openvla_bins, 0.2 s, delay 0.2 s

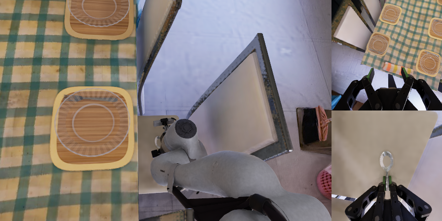R -7 185 1169, -20 38 90, 94 -19 29, 11. L -596 439 227, -31 -6 95, 91 -32 27, 87. Camera 859, 15 -40 -91

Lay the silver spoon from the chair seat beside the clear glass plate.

128 128 128 128 128 128 0 128 128 128 128 128 128 254
